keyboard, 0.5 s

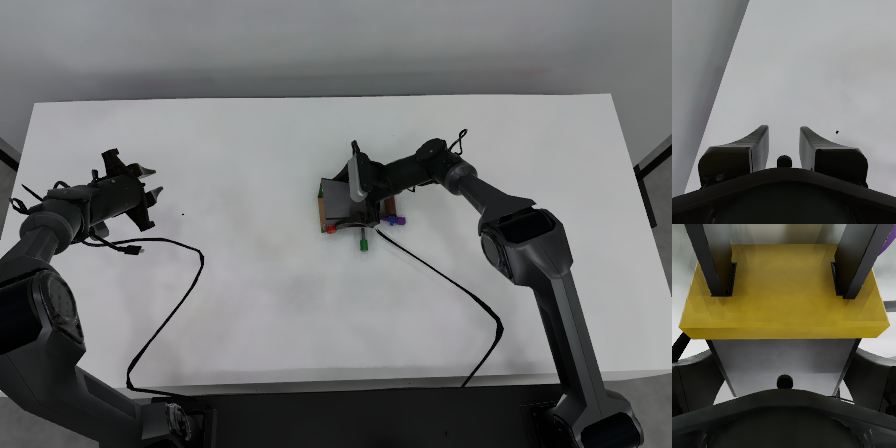R -10 901 416, -81 58 -9, 11 -1 -99, 90. L -355 784 405, 17 77 61, 37 53 -76, 26. Camera 954, -2 93 38, 100 2 0

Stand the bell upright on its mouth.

R> d6 r35 s34 i1 q7 l8 x40 L> x1
